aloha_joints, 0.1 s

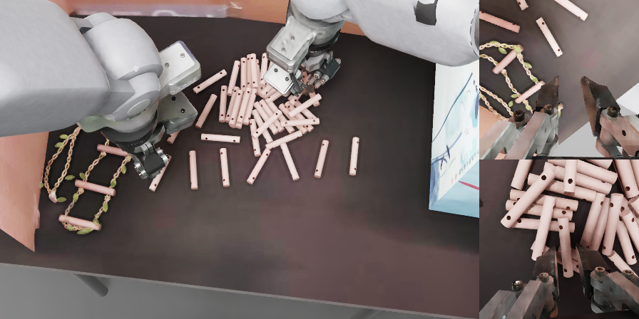R joints 31 75 -104 59 19 11 -53, 575 -117 22, 0 0 -100, 65 76 0, 21. L joints -61 -81 125 -100 -115 32 9, 427 124 116, 0 0 -100, -87 -49 0, 22. Camera 105 27 1014, 34 -3 -94, -10 -100 0
[-1.073, -1.416, 2.190, -1.746, -2.003, 0.558, 0.149, 0.25, 0.534, 1.309, -1.814, 1.035, 0.331, 0.191, -0.919, 0.24]

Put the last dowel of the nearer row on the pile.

[-1.073, -1.416, 2.190, -1.746, -2.003, 0.558, 0.149, 0.25, 0.552, 1.300, -1.811, 1.056, 0.335, 0.188, -0.929, 0.25]
